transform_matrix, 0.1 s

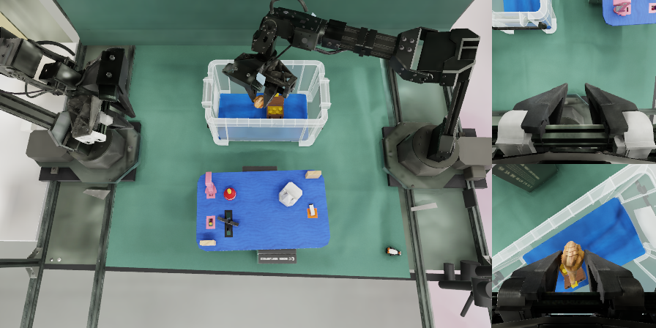R 88 8 173, -35 11 -93, 53 84 -10, 28. L -34 275 312, 0 -42 -91, -100 -1 1, 21. Camera -302 24 873, 30 2 -95, 2 -100 -1
right matrix: -0.774 0.527 -0.351 0.088 0.525 0.844 0.109 0.008 0.354 -0.100 -0.930 0.173; gripper: 0.028
left matrix: 0.013 -1.000 0.000 -0.034 -0.907 -0.011 -0.421 0.275 0.421 0.006 -0.907 0.312; gripper: 0.021

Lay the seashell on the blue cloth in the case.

right matrix: -0.791 0.513 -0.334 0.091 0.499 0.856 0.132 0.022 0.354 -0.062 -0.933 0.176; gripper: 0.021
left matrix: 0.013 -1.000 -0.001 -0.034 -0.908 -0.011 -0.420 0.275 0.420 0.006 -0.908 0.312
